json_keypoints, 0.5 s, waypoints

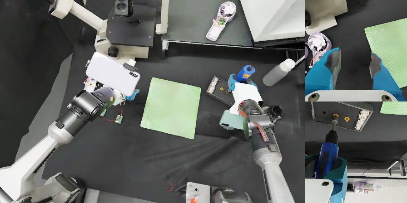R 425 -312 143, 72 -7 -69, 8 100 -2, 31. L 375 91 119, 54 -24 -80, -41 -91 0, 46. Camera 58 -14 881, 33 2 -94, 7 -100 0
{"right": {"points": [338.5, -303.0, 225.6, 422.7, -337.1, 143.1, 426.9, -286.0, 142.2]}, "left": {"points": [310.2, 120.1, 215.4, 361.9, 61.1, 118.8, 388.7, 121.4, 118.9]}}

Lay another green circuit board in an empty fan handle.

{"right": {"points": [338.5, -303.0, 225.6, 424.0, -321.5, 142.8, 425.6, -301.6, 142.5]}, "left": {"points": [266.9, 214.0, 168.9, 293.7, 169.4, 55.9, 317.0, 230.7, 56.3]}}
